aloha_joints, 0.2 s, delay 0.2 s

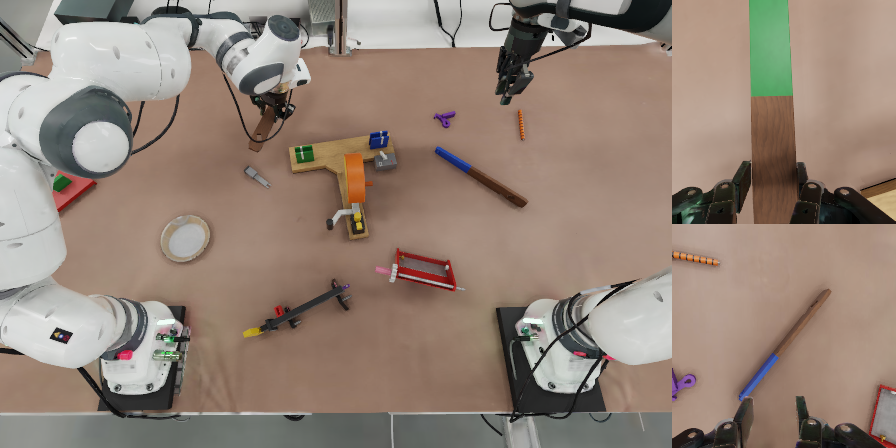R joints 19 12 -6 -101 3 99 101, 529 -384 277, -28 -4 -96, -96 -4 28, 35. L joints -22 40 -13 -90 32 124 -29, 622 232 94, 13 29 -95, -32 -89 -32, 39. Camera -53 19 934, 35 1 -94, 0 -100 -1
[-0.381, 0.697, -0.220, -1.568, 0.551, 2.164, -0.501, 0.45, 0.324, 0.215, -0.100, -1.769, 0.045, 1.720, 1.761, 0.41]

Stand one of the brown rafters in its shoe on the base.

[-0.361, 0.517, -0.275, -1.726, 0.517, 2.208, -0.401, 0.00, 0.339, 0.121, -0.096, -1.855, 0.039, 1.750, 1.748, 0.35]
